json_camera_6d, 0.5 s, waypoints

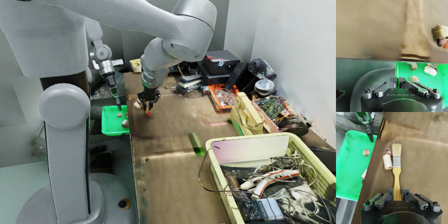R -93 -10 1092, -16 56 81, 93 -20 32, 17. L -239 -17 1255, 33 95 1, 16 -4 -99, 5. Camera 600, 0 -84 -54
{"right": {"position": [-0.093, -0.010, 1.092], "rotation": [-0.344, -0.802, 0.488, 0.926, -0.203, 0.318], "gripper": 0.017}, "left": {"position": [-0.239, -0.017, 1.255], "rotation": [0.932, -0.323, 0.164, 0.160, -0.040, -0.986], "gripper": 0.005}}

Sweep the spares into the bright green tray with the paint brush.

{"right": {"position": [-0.148, 0.004, 1.068], "rotation": [-0.338, -0.804, 0.489, 0.928, -0.197, 0.317], "gripper": 0.000}, "left": {"position": [-0.239, -0.017, 1.255], "rotation": [0.932, -0.323, 0.163, 0.159, -0.040, -0.986], "gripper": 0.000}}
